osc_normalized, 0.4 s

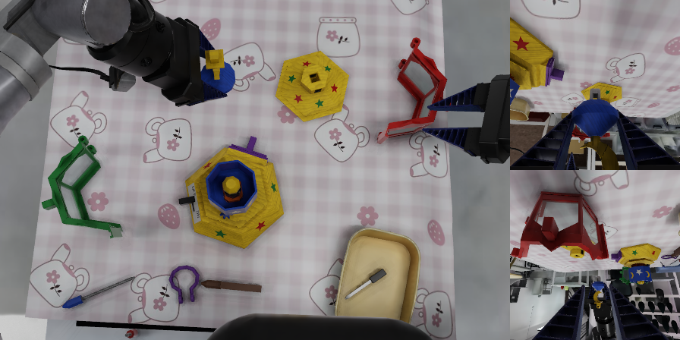R 421 -238 154, 18 70 -69, -97 23 -2, 34. L 489 80 123, 4 -50 -86, 99 11 -3, 54. Camera 162 15 968, 21 1 -98, 3 -100 0

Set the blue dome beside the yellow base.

[0.115, -0.219, -0.141, 0.050, -0.005, -0.074, 0.35, -0.058, 0.251, -0.085, -0.008, -0.024, -0.098, 0.73]
